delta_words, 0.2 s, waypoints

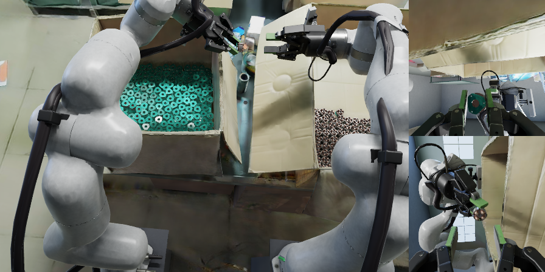R 202 744 614, -99 8 8, 8 100 2, 57. L 104 763 616, 79 54 -30, 35 0 94, 30. Camera 1163, 1 92 38, 100 -1 0

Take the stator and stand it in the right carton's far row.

R left 35 near 2 tipnear 2 cw 1 close 1 L right 27 up 14 away 3 tipright 2 close 30
